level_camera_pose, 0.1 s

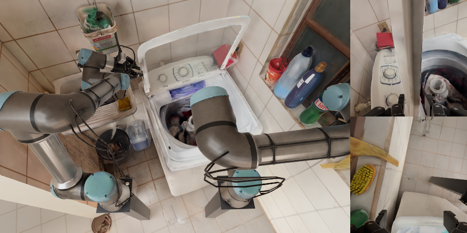R 588 734 354, 0 100 0, -85 0 -52, 88. L -215 822 797, 71 64 28, 13 27 -95, 35. Camera 962, -2 85 52, 100 2 0
R647683338500600500415500448088 L446705449571564528513527405035

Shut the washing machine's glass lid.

L451710450571565528512528405036
